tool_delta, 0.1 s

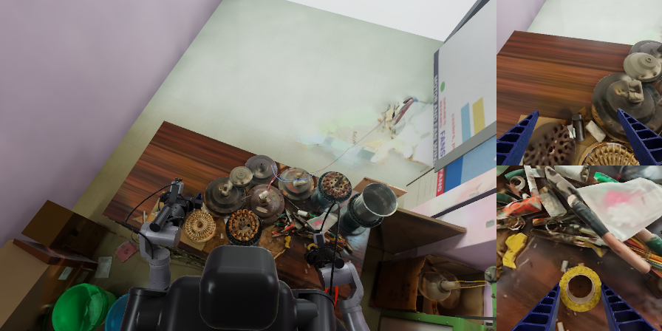R 317 1233 179, -6 87 49, 99 0 14, 51. L -240 1057 389, 14 59 80, 98 1 -18, 103. Camera 1267, 2 90 44, 100 -2 0

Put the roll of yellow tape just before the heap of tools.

R499499505500500500460
